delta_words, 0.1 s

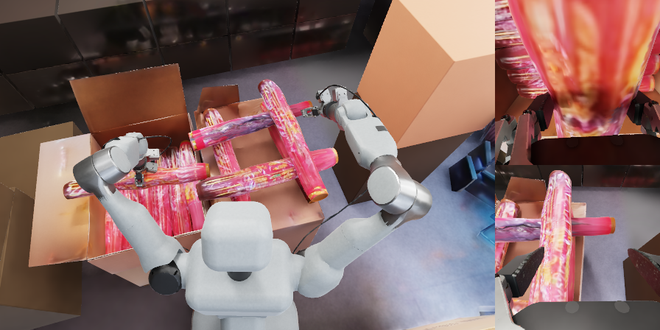R 261 940 825, -22 71 67, 95 0 31, 99. L -509 1203 630, -28 96 1, 17 6 -98, 68. Camera 2023, -1 86 51, 100 1 0

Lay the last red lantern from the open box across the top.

R right 0 open 1 L left 2 up 39 away 8 tipaway 0 close 40
